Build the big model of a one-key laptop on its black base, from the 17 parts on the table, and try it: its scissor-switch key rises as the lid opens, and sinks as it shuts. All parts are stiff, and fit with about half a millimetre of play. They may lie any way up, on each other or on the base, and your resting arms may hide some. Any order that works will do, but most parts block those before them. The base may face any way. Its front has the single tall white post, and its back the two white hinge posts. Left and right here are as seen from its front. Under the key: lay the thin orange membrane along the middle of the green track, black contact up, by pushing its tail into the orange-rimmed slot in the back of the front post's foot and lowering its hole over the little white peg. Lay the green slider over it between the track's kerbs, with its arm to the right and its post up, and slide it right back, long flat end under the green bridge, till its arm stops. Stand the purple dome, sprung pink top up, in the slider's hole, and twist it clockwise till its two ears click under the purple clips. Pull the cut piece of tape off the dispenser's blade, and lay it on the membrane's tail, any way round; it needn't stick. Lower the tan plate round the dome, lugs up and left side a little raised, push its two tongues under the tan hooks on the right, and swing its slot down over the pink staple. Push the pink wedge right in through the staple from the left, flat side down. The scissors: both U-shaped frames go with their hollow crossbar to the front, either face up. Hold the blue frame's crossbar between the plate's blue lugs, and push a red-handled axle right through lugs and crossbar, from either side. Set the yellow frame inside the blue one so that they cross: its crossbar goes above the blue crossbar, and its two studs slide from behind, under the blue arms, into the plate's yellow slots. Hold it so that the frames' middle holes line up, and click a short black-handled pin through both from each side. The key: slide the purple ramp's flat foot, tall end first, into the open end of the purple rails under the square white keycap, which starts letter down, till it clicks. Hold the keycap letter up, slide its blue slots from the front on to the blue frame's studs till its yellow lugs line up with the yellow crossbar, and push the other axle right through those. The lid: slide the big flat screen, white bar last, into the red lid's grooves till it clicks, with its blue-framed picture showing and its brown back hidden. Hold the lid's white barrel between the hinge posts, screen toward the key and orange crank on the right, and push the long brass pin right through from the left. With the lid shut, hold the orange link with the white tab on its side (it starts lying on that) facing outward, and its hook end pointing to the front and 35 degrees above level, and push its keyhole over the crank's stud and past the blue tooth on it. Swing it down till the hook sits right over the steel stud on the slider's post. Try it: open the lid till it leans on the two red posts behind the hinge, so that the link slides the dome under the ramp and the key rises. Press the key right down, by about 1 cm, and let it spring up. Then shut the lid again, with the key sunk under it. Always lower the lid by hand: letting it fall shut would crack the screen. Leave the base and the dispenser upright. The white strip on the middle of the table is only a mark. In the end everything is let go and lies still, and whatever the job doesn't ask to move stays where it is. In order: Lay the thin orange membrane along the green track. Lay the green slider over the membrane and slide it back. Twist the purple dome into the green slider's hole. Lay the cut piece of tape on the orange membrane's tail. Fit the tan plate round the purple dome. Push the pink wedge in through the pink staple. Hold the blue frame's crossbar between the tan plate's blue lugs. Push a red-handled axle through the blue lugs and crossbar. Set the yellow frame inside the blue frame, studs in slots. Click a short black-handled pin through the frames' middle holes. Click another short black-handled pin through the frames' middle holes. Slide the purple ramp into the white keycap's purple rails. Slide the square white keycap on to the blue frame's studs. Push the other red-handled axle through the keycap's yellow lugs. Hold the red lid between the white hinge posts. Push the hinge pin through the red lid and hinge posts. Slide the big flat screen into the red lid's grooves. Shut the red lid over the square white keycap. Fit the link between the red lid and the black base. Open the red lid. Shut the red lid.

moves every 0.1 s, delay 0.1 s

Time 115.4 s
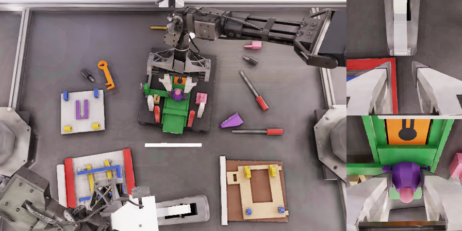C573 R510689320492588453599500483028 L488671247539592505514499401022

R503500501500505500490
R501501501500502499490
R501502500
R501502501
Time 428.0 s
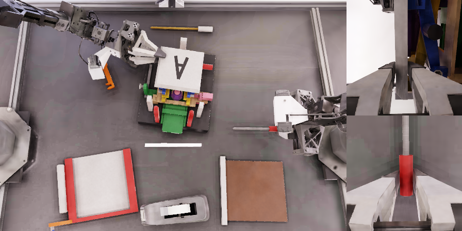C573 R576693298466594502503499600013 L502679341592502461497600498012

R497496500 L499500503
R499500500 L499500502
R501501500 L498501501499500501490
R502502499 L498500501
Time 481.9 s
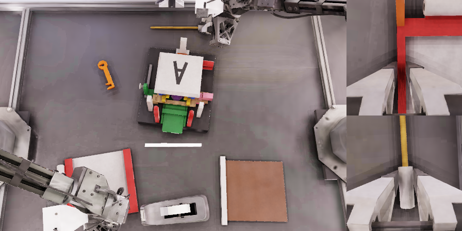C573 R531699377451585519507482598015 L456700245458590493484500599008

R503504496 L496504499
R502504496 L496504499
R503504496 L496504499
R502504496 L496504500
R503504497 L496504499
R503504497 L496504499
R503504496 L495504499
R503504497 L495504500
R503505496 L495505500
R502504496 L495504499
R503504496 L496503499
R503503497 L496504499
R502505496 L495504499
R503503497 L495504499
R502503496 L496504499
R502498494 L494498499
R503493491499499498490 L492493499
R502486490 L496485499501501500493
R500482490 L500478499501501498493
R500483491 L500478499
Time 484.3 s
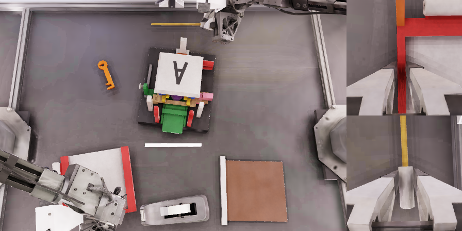C573 R531692374452586518507483598015 L455693246458591494484499599008

R499499499 L498499499499500501493
L498498498
L498498498
R499498499 L498499499
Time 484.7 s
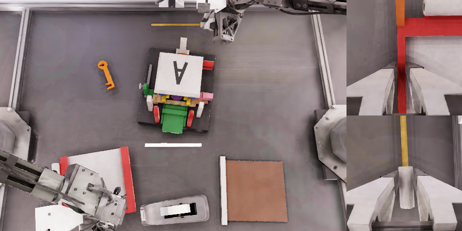C573 R531692374452586518506483598015 L455693245458590493484500599008

R499498499 L499498499
L499498499
L499498499
R499498501 L499498499
L498499499
L499499499
R498497500 L499499499
L498499499
L499499499
hold
R502491498499501501490 L499492501501493501493
R504481496498501501490 L499485502503487501493
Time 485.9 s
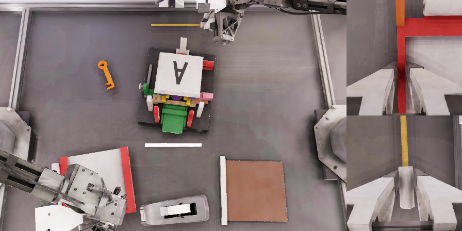C573 R531691374452586517506483598014 L455693245457590493482499598008

R507472493496502501490 L500479503503483501493
R509466491494503501490 L501478504502483500493
R508467492494502501490 L501480504502485500493
R510467490495502501490 L500482504502485500493
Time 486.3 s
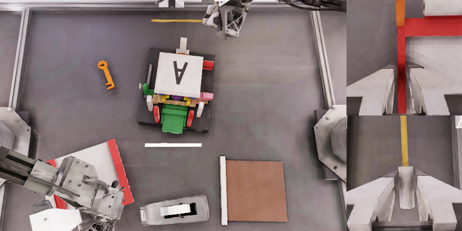C573 R532679370451586513506489599014 L456686246459590488463495593008

R513468486494503501490 L499482503502485500493
R514468484494503501490 L499482503502485501493
R518476477493502500490 L499481504501485501493
R521484471491503500490 L499481503501484501492
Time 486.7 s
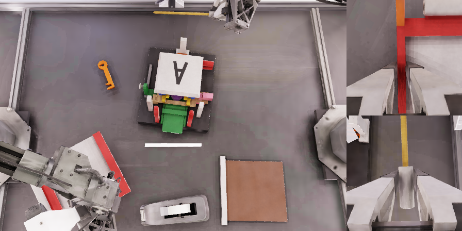C573 R536666365449585510508494599014 L456681247461591484448493585008

R522488468490503500490 L500481503501484501492
R522496465490503500490 L500481503501484501492
R524503463490503500490 L500481503501485501492
R524507463489503500490 L501480503501485501492
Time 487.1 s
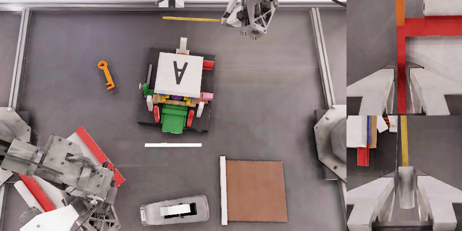C573 R542661353447585504510502600014 L457675248464591479433490573008

R524509462489503500490 L501480503501485501492
R523510461490503500490 L502480502501485501492
R522512460490502499490 L503480501500485500492
R515511472492502499490 L503485501500490500492
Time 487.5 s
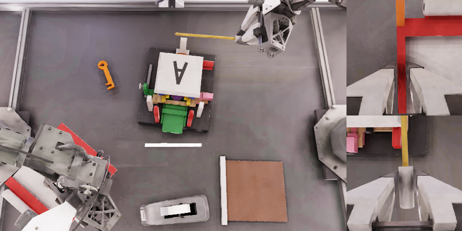C573 R549660340445584498511510599014 L456669249466591475421487560008

R515511472493501499490 L503484501500489500492
R519511467491502499490 L503482501500487500492
R521511461490502499490 L503479502500485500492
R522512459490502499490 L504479502499485500492
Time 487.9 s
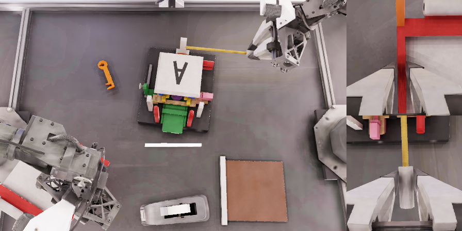C573 R555660331444583494512516598014 L457665249469591472413485548008

R522512459490501499490 L505479503499485500492
R522512459489501499490 L505480503500485501492
R522518460488501498490 L504480503500484501492
R521523461488501498490 L504481503499485502492
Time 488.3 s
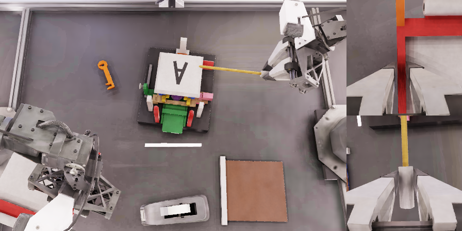C573 R562661318442581488513523596014 L458659251472590467406482531008

R520526463489502498490 L505481504499485501492
R517533467489502498490 L506482505499484502492
R516540471490501498490 L505482505499483503492
R513539477491501498490 L505484505499485502492
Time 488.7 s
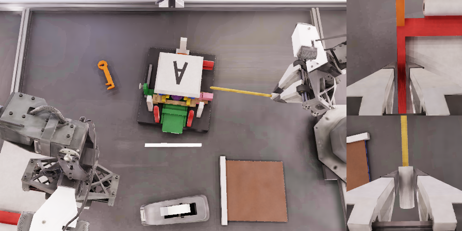C573 R567668307441579483513530594014 L459654253475589463403478512008

R511533482492502498490 L506483506499484503492
R509529486492502498490 L507482507500481504492
R508523490493501497490 L508482510500479505492
R506516493494501496490 L508483511499479505492
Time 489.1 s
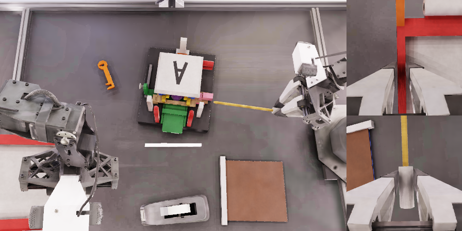C573 R569675303440577480513534593014 L460650256478589459404472490008

R504511495495501496490 L508484511499479506493
R504511495495501497490 L508485511499479506493
R504511495495501496490 L508487511499479507493
R504511495495501496490 L508488511499479508493
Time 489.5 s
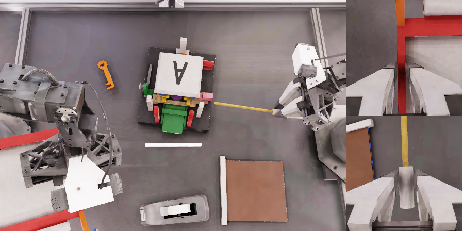C573 R570675303439577480513534593014 L462646260481587455413463466008

R504511495495501496490 L509489512499480508493
R504511496495501497490 L509490513499480508493
R504511495495501497490 L509492512499481508493
R504511495495501496490 L509494511499484507493
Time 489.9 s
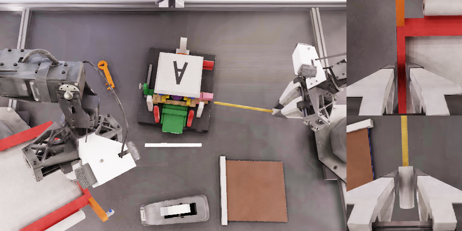C573 R569675303439577481514534593014 L464643264483585451429455446008

R504511495495500496490 L508495509499487506493
R504510495495500496490 L506497505499492503493
R505511495495500496490 L506497504498493503493
R504511496495501496490 L506497505498492503493
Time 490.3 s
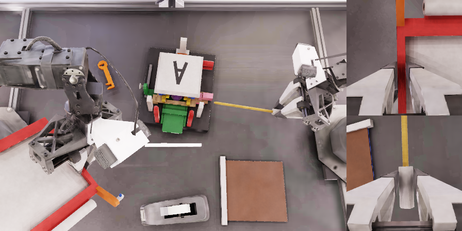C573 R570675303439577481514534593014 L465642267484584448439451438008

R504510496495501496490 L506498506499491505493
R504510496496501497490 L507497507499490504493
R504510496495501497490 L506497505499493503492
R504510495495500496490 L505497503499496501492
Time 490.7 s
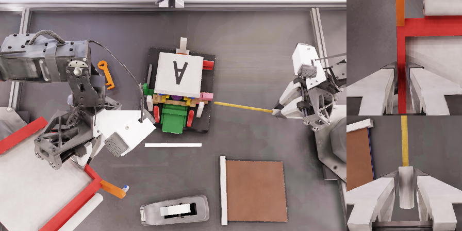C573 R570675303439577481514534593014 L466642269485583447449447432008

R503509495495500497490 L505497500
R504511495495500496490 L504498500
R504511496495501496490 L503499500
R504510497496501496490 L503498500
R504510496495501496490 L503498500
R504510496495501497490 L503498499
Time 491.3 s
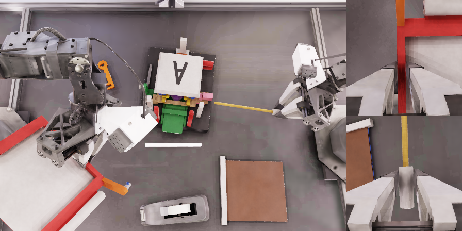C573 R570675303440577481514534593014 L467642269485583447450447432008

R503510496495500497490 L503498500
R504510496496500497490 L503498500
R504510496495501496490 L504498499
R504510496495501496490 L503498499
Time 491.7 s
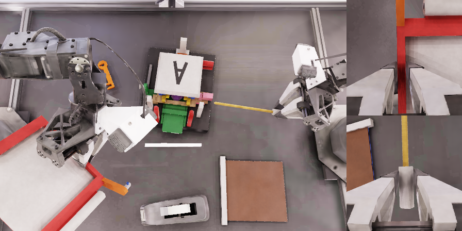C573 R570675303439577481514534593014 L467642269485583447450447432008

R504510496495501496490 L503498500
R504510496495501497490 L503498500
R504510496496501497490 L506498505499493503492
R504510496495501496490 L509498511498486507492
R504511495495500496490 L511497516498481510492
R504510496495501496490 L512497519498480511492
R504510496495501496490 L512497518498481511492
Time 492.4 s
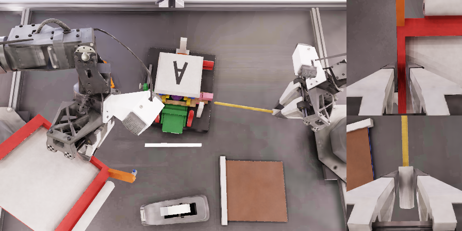C573 R570675303439577481514534593014 L469642274486581443471442424008

R504510495495501496490 L512498518498482511492
R504510496495501497490 L511498518498482511492
R503509496495500497490 L512498519498481511492
R504510495495500497490 L512497519498481511492
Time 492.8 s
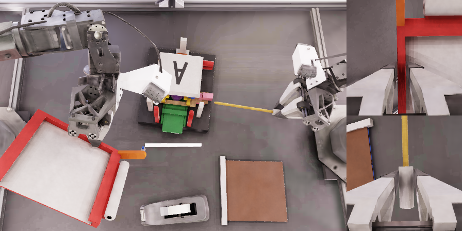C573 R570675303440577480514534593014 L472642280487578439499438421008

R503510496495501497490 L512497519497482511492
R503510496496501497490 L512498520497482511492
R504510496496501496490 L512497520497482511493
R504510496495501496490 L512497520498482511493
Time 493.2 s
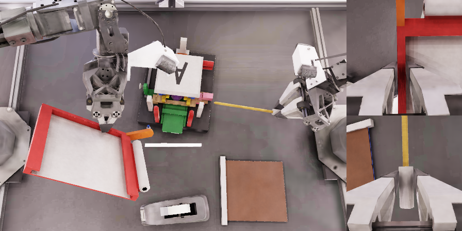C573 R570675303439577481514534593014 L475642287489575435526439425008

R504510495495500496490 L512497520498482511493
R504510495495500497490 L512497521497482511493
R504510495495501497490 L512498521497482512493
R504510496495501496490 L511498519497483513493
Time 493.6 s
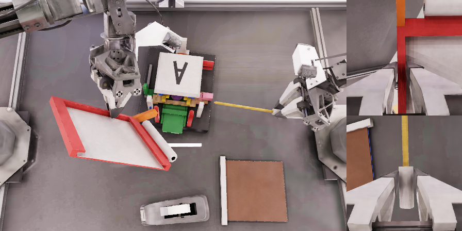C573 R570675303439577481514534593014 L479642294492572431552444435008

R504510496495501496490 L509497514497485513493
R504510496495500496490 L508498512496485514493
R503510496495501497490 L507498511497485514493
R504510496495501497490 L509502515496485514493
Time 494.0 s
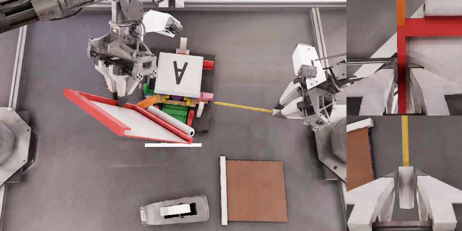C573 R570675303440577480514534593014 L481642299492568427573454449008

R504510496496500497490 L511505519496485514493
R504510496496500496490 L511510522496486515493
R503510496495501496490 L510513521496487515493
R503510496495501497490 L509515517495488516493
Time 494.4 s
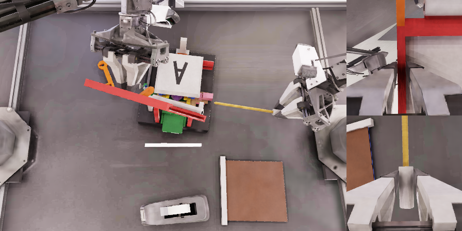C573 R570675303440577480514534593014 L484646305492563423588469465008

R504510496495501497490 L507515513494489516493
R504510496495501496490 L505509508496493510493
R504510496495501496490 L504507507497494509493
R504510496495501496490 L504506506497494509493
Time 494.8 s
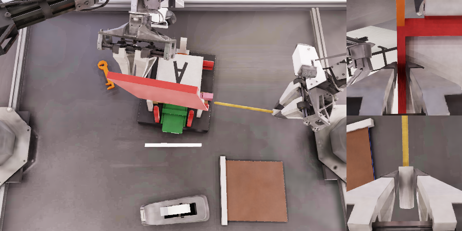C573 R570675303439577480514534593014 L486651309490558419596483476008

R504510496496501497490 L504506506498493509493
R503510496496501497490 L503503505498495506493
R504510496495501496490 L503502505498496505493
R504511495495500496490 L503502505498496506493
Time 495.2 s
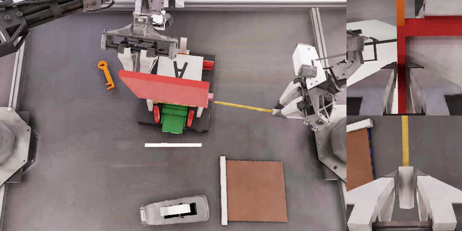C573 R570675303439577481514534593014 L487654310489554417598493482008

R504510495495500496490 L503503505499496507493
R504510496495501496490 L502502505499496506493
R504510495495500497490 L502500502499498503493
R503510495495500497490 L502498500
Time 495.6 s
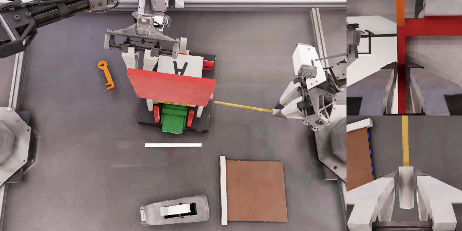C573 R570675303439577481514534593014 L487657311488552416599501486008

R503510496495501497490 L501496500
R503510496495501496490 L501495499
R504510495495500496490 L501496499
R504510496495500496490 L501496500
R504510496495500496490 L501496500
R503510496495501497490 L501496500
R504510496496501497490 L501496500
R503510496495501497490 L501496500
R504510496496501496490 L501496500
R504510496495501496490 L501496500
R504510496495500496490 L501496500
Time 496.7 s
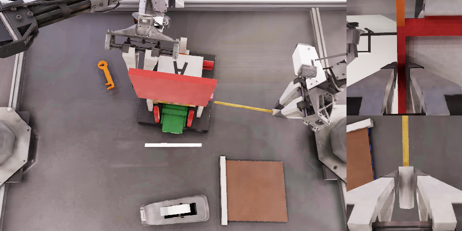C573 R570675303439577481514534593014 L488657311487552415599501486008

R503509496496500497490 L501496500
R504510496495500497490 L501496500
R503510496495500497490 L501496500
R500512495494501496490 L500498497501500498492
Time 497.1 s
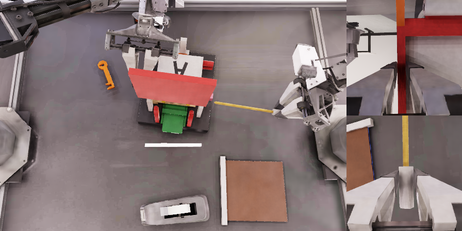C573 R570675303439577480513534593014 L488657311487552415599501486008

R497514494493502495490 L499498495502500498492
R497514494492501494490 L498499495503500498492
R496512494493500495490 L497498493503501499492
R494509497495500496490 L498498493503501498492
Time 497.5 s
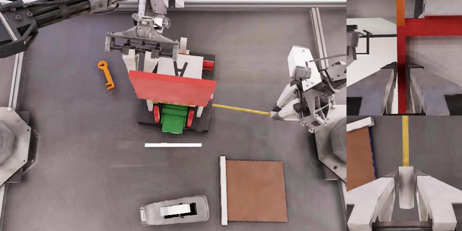C573 R569677302442578478515537592014 L487659311488553416599501487008

R494507498496500497490 L498498493
R496506498496500497490 L499495495
R499506498496501497490 L499494495
R500507498496501497490 L499493496
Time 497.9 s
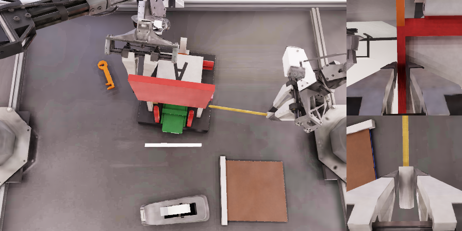C573 R567677302442578477515538591014 L487660310489554417599500487008

R501507498497500497490 L499493496
R502506498498500498490 L499493498
R503506498498499498490 L500494500500499499492
R502506498498499498490 L501495500
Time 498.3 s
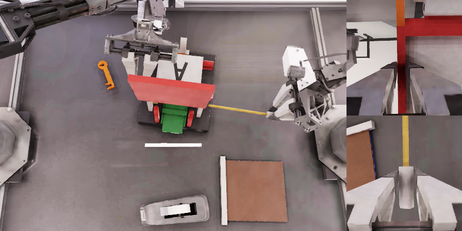C573 R567677302441578478515537592014 L487659310489555417599500487008

R503508498497500497490 L501494499
R503508498497500497490 L500495500
R502507499497500497490 L500495499
R503508498497500497490 L500496500
R503508498497500497490 L501496499
R503508498497500497490 L500496500
R503508498497500497490 L500495499
R502508497497500497490 L500495500
R503508498497500497490 L500495499
R503508498497500497490 L500496499
R503508497497500497490 L500495500
R503508498497500497490 L500495500
R501509498496499496490 L500499498500500500492
R499510498496498495490 L499501496500501500492
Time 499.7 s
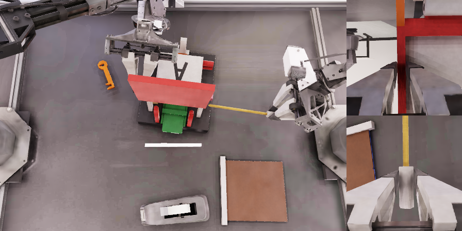C573 R567677302442578478514537592014 L487659310489554417599500487008

R498509499497498496490 L499503496
R497507498497499497490 L499505496
R498506498497499497490 L498506496
R500507498497500497490 L499506497
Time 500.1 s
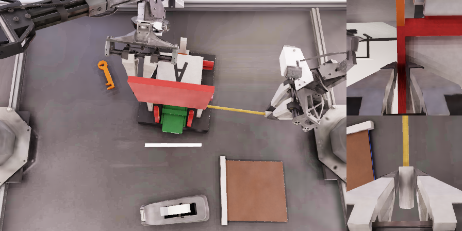C573 R566677303443579477513536592014 L487661310489555417599500487008

R501507498497500497490 L499506497
R501508497496500497490 L499507498
R502507497497500497490 L499505498
R502506498497501498490 L499503498
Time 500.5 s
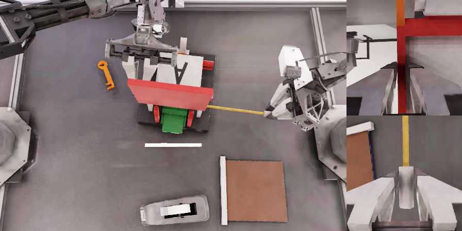C573 R565678303443579477513536592014 L487662310489555417599499487008

R501506498497500498490 L500501500
R502507497496500497490 L500500501500500501492
R502507497497500497490
R502507498497500497490
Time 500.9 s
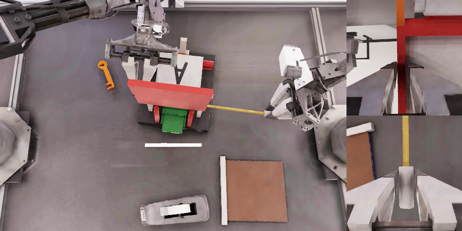C573 R565677303443579477513536592014 L487662310489555417599499486008

R502507498497500497490
R502507498496501497490
R501507498497501497490
R501507498497500497490
R502507497497500497490
R502507498497500497490
R502508497496500497490
R502507498496500497490
R501507498496501498490
R502507498497501497490
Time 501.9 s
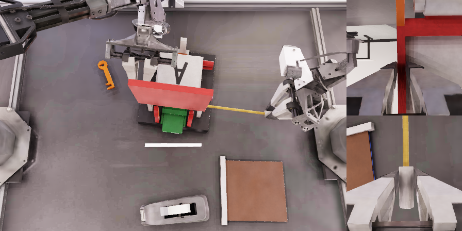C573 R565677302442579477513536592014 L487662310489555417599499486008

R502507498497500497490
R502508498497500497490
R502508498497500497490
R502508498497500497490
R500508498496500497490 L500503501498499500492
R497509499496500497490 L500506501497498501492
R498509498496500497490 L500505502
